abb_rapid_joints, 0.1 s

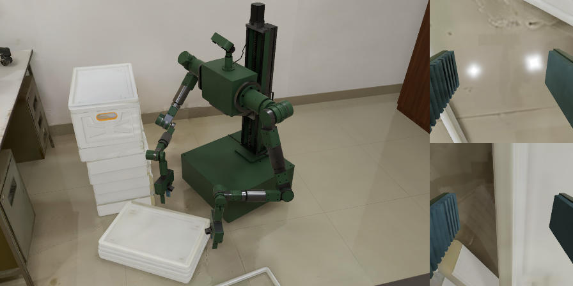R joints 134 -98 -139 -58 27 90 -80, 502 -15 189, 5 6 -100, 82 57 7, 60. L joints -85 -69 116 -108 -17 88 -2, 453 392 171, 8 -7 -99, -47 -88 2, 59. Torso joints 272. Base. Head -9 49. Camera 1205 1452 1666, -48 -67 -56, -81 58 0
T_ROB_R: MoveAbsJ [133.9,-98.2,-138.8,-57.7,27.3,89.8,-79.5], vmax, fine, tool0;
T_ROB_R: g_MoveTo 60.0;
T_ROB_L: MoveAbsJ [-85.5,-69.3,116.0,-108.1,-17.5,88.2,-1.9], vmax, fine, tool0;
T_ROB_L: g_MoveTo 58.6;
Set_torso [272.0];
Set_base [0.0,0.0,0.0];
Set_head [-8.5,48.7];

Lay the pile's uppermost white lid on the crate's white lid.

T_ROB_R: MoveAbsJ [137.5,-100.2,-139.1,-47.6,28.5,88.0,-84.5], vmax, fine, tool0;
T_ROB_R: g_MoveTo 58.6;
T_ROB_L: MoveAbsJ [-83.7,-71.7,121.5,-111.0,-13.3,87.6,-1.3], vmax, fine, tool0;
T_ROB_L: g_MoveTo 58.1;
Set_head [-8.5,48.6];
